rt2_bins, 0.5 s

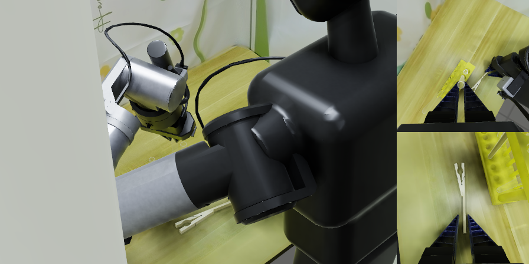R 228 19 16, 15 47 -87, 98 -21 5, 23. L 339 99 186, 24 -39 -89, -85 -52 0, 13. Camera -439 667 1198, 54 -44 -72, -63 -77 0

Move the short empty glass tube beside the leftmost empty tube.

0 129 89 161 129 127 128 195 128 128 92 128 128 128 255
